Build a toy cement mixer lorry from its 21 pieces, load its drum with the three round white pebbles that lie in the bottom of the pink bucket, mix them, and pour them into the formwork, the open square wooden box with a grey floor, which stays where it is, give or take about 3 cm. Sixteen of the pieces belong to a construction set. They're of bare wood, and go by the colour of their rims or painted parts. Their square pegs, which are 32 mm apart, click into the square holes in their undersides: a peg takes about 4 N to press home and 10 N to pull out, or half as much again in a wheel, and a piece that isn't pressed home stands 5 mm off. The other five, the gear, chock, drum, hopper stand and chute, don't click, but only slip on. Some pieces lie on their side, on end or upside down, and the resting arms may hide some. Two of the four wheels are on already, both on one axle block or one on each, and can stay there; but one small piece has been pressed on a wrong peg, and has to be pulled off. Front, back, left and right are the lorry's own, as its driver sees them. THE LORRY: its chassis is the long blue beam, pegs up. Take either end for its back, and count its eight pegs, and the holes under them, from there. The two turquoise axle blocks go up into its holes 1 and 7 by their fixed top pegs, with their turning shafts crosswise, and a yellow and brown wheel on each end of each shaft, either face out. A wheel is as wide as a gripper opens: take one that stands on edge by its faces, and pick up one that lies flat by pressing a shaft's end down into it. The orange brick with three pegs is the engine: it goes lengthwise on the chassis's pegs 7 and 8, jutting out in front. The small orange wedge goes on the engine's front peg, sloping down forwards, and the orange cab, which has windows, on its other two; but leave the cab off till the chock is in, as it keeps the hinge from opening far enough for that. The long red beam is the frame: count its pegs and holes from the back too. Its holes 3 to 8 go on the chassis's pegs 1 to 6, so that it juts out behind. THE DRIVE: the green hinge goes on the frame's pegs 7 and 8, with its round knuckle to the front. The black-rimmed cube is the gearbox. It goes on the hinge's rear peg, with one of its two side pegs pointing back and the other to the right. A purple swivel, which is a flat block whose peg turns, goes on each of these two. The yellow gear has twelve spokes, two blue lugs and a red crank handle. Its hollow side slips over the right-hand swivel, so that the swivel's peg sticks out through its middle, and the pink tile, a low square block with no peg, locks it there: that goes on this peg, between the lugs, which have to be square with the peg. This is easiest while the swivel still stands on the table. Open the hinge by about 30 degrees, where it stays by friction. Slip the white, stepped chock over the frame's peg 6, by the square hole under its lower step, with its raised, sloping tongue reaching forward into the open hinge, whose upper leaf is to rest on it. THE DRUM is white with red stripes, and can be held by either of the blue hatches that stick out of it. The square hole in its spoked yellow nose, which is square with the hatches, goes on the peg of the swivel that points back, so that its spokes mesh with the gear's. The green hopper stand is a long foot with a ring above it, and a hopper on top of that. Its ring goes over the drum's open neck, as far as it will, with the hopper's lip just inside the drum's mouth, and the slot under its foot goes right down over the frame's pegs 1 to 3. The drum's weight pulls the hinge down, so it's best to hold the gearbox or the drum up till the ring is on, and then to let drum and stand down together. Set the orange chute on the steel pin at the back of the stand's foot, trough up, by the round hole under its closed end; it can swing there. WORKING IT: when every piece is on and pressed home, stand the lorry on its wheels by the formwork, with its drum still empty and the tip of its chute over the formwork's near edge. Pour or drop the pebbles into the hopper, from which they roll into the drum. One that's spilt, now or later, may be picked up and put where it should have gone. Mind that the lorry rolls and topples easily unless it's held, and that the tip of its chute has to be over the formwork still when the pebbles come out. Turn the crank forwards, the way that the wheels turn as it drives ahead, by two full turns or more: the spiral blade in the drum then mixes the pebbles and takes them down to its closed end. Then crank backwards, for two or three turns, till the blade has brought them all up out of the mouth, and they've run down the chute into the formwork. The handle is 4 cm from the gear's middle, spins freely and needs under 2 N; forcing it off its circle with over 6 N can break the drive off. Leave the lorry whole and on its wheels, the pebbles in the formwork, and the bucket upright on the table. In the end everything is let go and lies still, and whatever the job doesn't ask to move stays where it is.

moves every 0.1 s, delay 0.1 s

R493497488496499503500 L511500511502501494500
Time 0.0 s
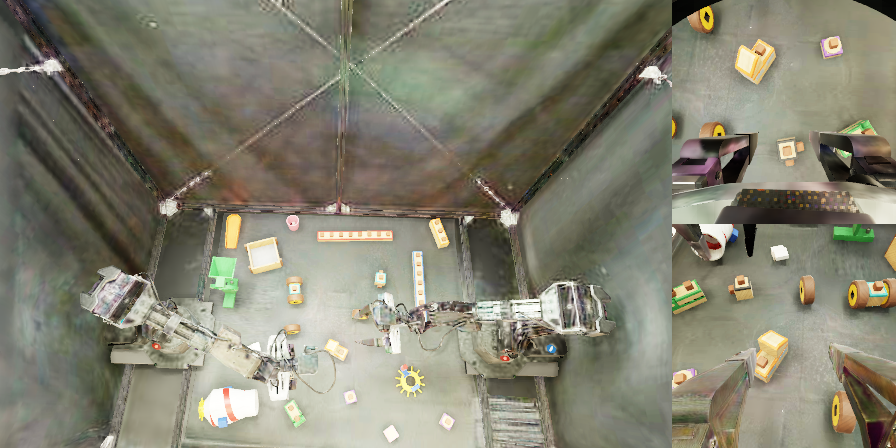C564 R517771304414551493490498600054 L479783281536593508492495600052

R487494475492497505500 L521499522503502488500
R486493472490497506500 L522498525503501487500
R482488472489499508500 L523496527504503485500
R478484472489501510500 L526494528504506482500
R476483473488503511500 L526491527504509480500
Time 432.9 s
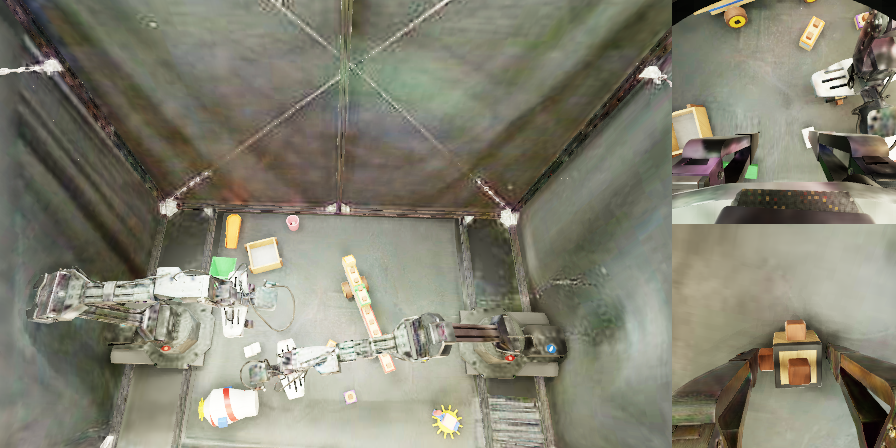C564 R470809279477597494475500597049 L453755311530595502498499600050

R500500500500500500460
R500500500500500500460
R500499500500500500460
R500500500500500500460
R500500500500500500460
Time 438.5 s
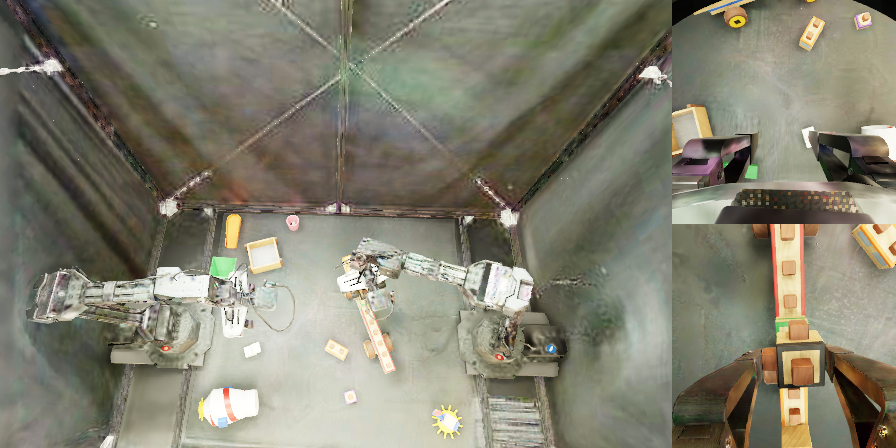C564 R527776329509596475406500466042 L453755311530595502498499600050

R502503500
R501502500
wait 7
R499501500501501500490
R499503501502501500490
R499506500
R499507499
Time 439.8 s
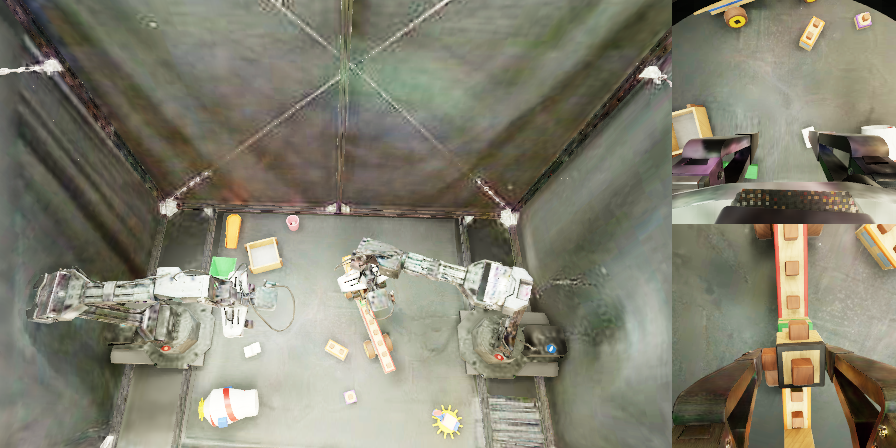C564 R528778330510596476406501466042 L453755311530595502498499600050

R500504499
R500502499
hold
hold
hold
hold
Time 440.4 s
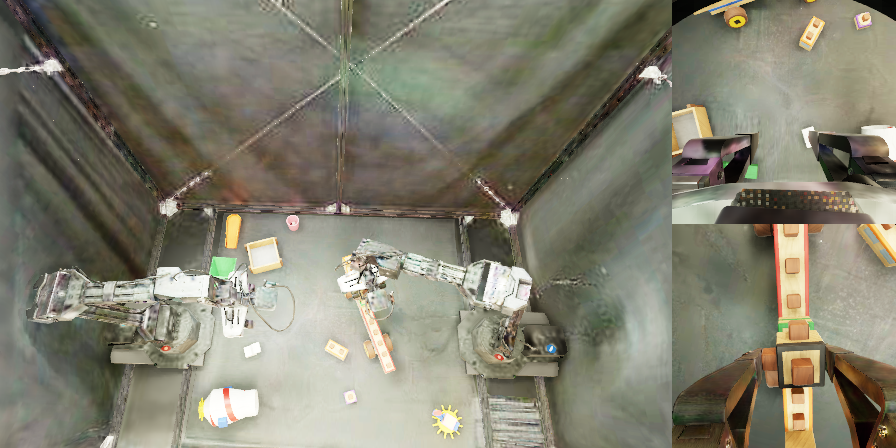C564 R528779330510597476406501466042 L453755311530595502498499600050

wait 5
R500501499
hold
R499502499
hold
R500503500
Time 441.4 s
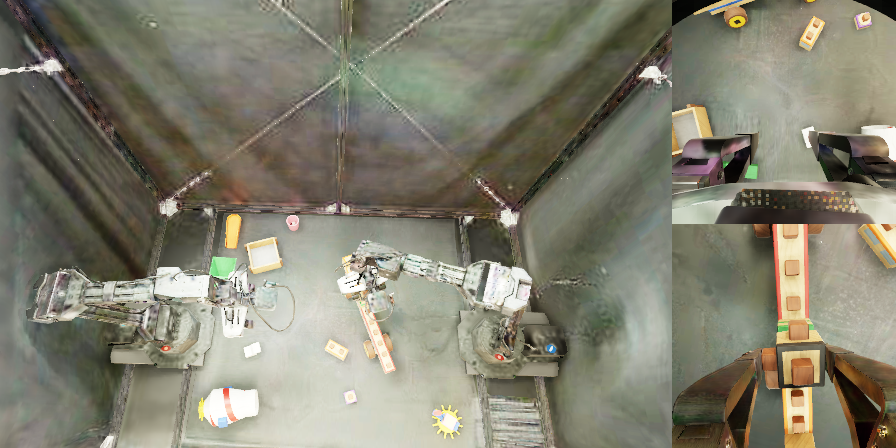C564 R528779329510597476406501466042 L453755311530595502498499600050

R500504500
R500503500
R500502499
hold
hold
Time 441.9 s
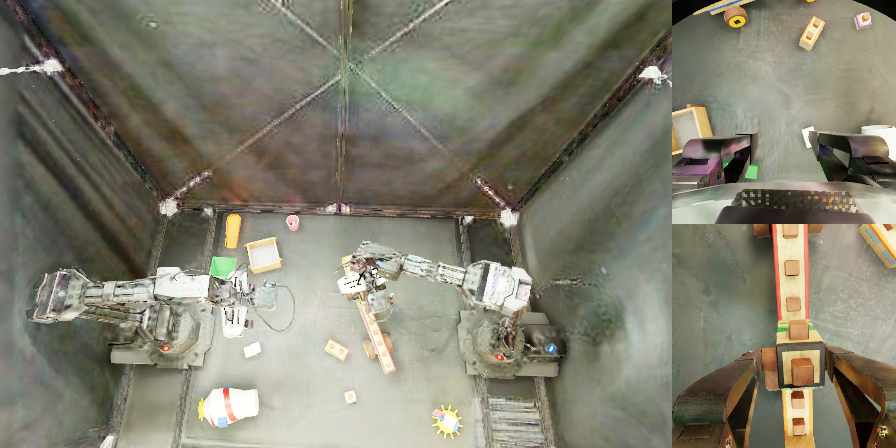C564 R528780329510597476406502466042 L453755311530595502498499600050

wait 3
R499502500
R499504500
R499506500
R499506499
R500506500
R501507501
R502508501500500498490
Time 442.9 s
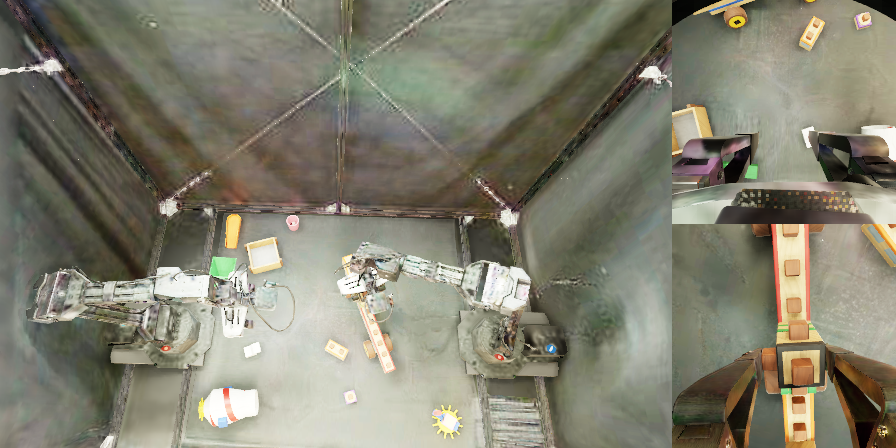C564 R528782329510597476406501467042 L453755311530595502498499600050

R502509501
R502510501
R502511501
R503513502500499497490
R500500500500500500490
R500500500
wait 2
R500501501500500500514
R500501500500500499512
R501501501500500499510
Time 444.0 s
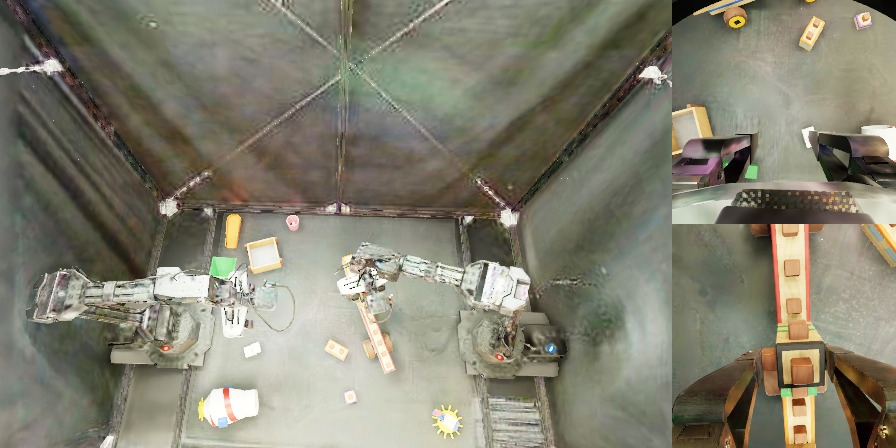C564 R528783329510597476406501467050 L453755311530595502498499600050

hold
R499488504
R499477507
R496468509
R495465510
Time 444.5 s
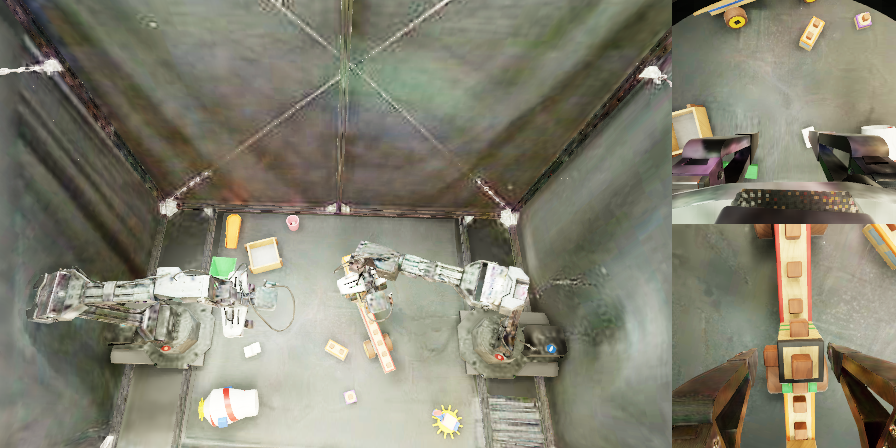C564 R528778329512596476406503466051 L453755311530595502498499600050

R491468500502501502500
R488472490504502501500
R485482476505501501500
R482491466505500501500
R482496465506500502500
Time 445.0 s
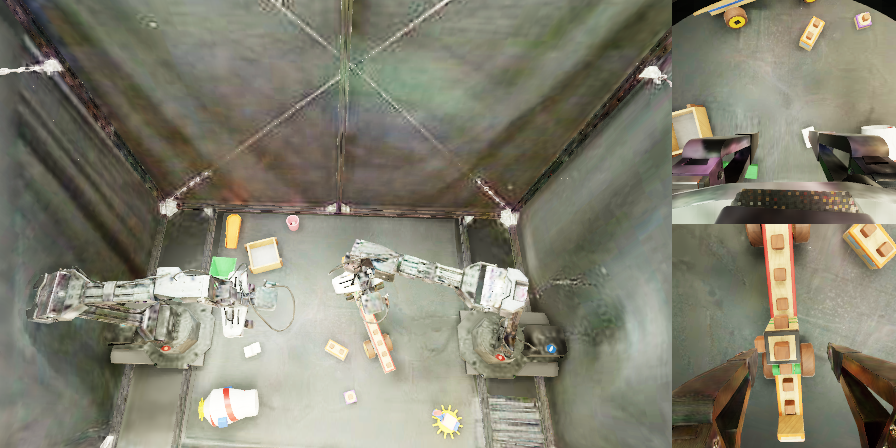C564 R524771323513597480405506468051 L453755311530595502498499600050

R483499465506500502500
R484502464505500502500
R485503462505500502500
R489501475504500502500
R490501474504500503500
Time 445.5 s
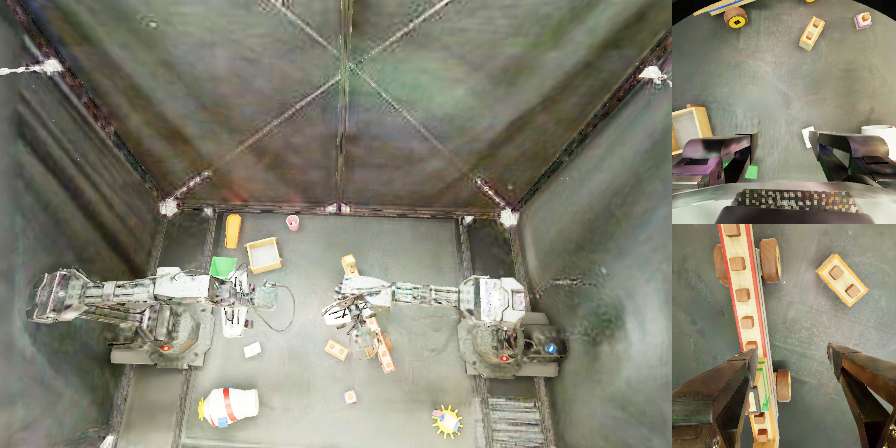C564 R519773307513598487406508468051 L453755311530595502498499600050

R490502471504501503500
R490504463504500503500
R494502471503499502500
R495503473503500502500
R496504470503501502500
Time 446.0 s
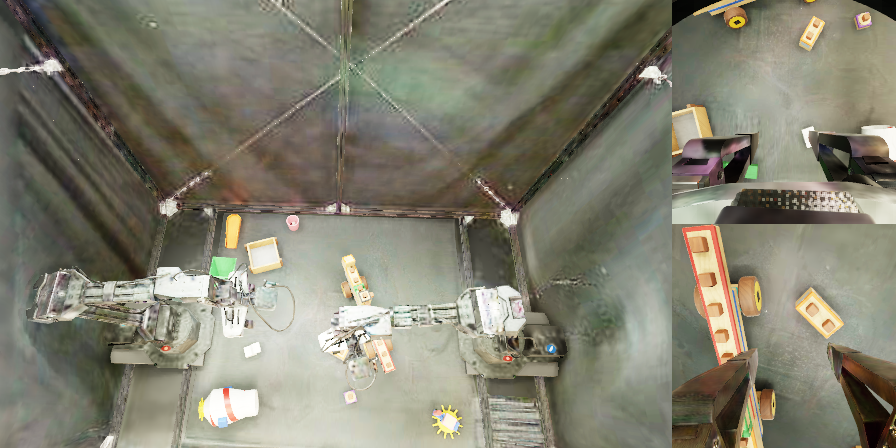C564 R516774296510599492405508470051 L453755311530595502498499600050

R496505462503500503500
R497503471502499502500
R499504472502499502500
R499504470503501503500
R500504461503500504500
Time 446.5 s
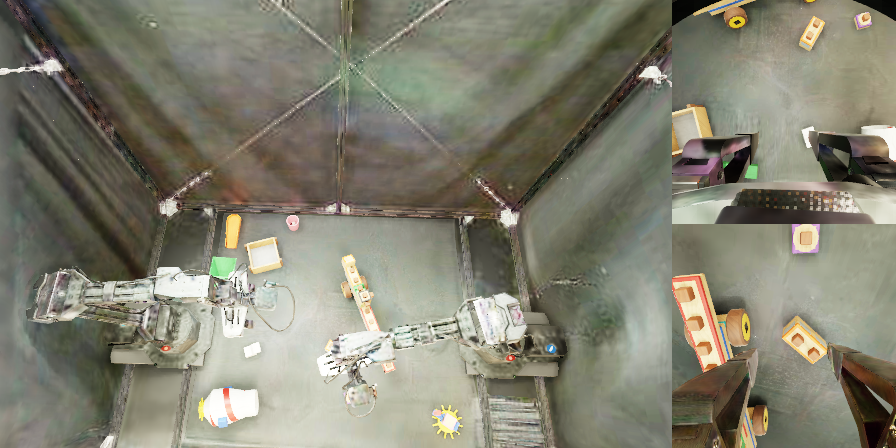C564 R515777282507600497404506472051 L453755311530595502498499600050

R501503470502499503500
R501509474
R501517475502501502500
R501518477502501502500
R502523480
